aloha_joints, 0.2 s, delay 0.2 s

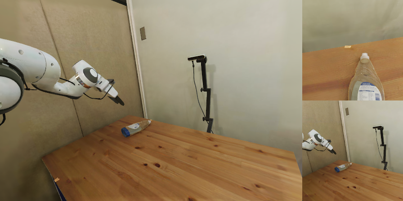R joints -22 15 49 -97 -43 129 104, 698 211 254, 56 -14 -82, -25 -97 0, 79. Camera 170 -476 472, 76 59 -27, 58 -80 -12
[-0.381, 0.254, 0.853, -1.697, -0.751, 2.259, 1.819, 0.99]

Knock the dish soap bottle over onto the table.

done
